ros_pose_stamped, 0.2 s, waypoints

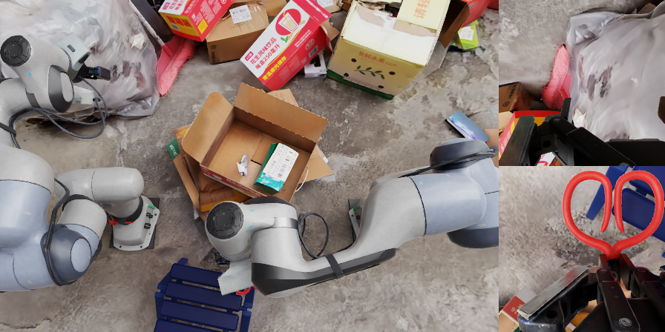R -207 35 344, -8 -8 -99, -29 96 -5, 18. L 352 530 407, 49 0 -87, 1 100 1, 87. Camera -302 19 1228, 38 0 -92, 1 -100 0
right_pose: {position: {x: -0.2073, y: 0.0354, z: 0.3438}, orientation: {x: 0.144, y: -0.988, z: 0.034, w: 0.046}}
right_gripper: {position: 0.0177}
left_pose: {position: {x: 0.3517, y: 0.5305, z: 0.4072}, orientation: {x: 0.008, y: 0.967, z: 0.003, w: 0.253}}
left_gripper: {position: 0.0874}

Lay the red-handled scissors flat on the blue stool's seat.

right_pose: {position: {x: -0.2556, y: 0.0976, z: 0.3721}, orientation: {x: 0.147, y: -0.986, z: 0.007, w: 0.077}}
right_gripper: {position: 0.0000}
left_gripper: {position: 0.0880}
